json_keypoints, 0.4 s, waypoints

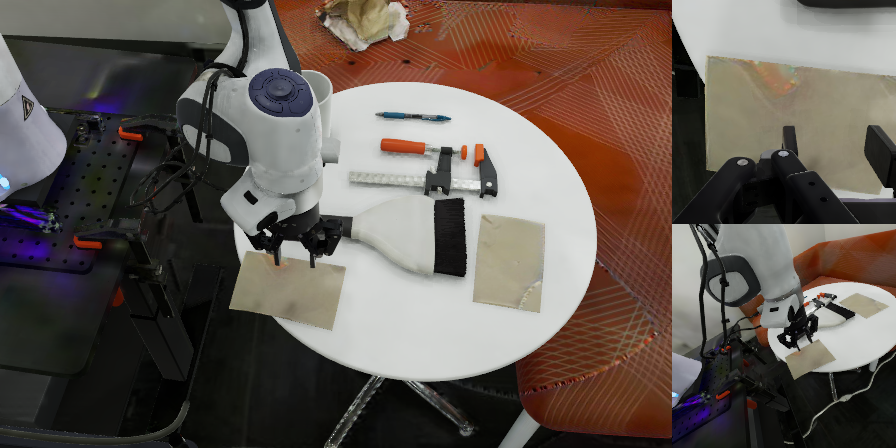R 433 -88 63, -1 -1 -100, 100 2 -1, 49. Camera 557 -610 931, -7 56 -82, 99 12 0
{"arm": {"points": [433.9, -87.2, 182.8, 398.6, -88.7, 63.0, 468.0, -87.0, 62.6]}}

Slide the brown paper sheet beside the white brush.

{"arm": {"points": [428.3, -98.6, 177.5, 394.1, -97.5, 57.5, 462.7, -100.2, 57.6]}}
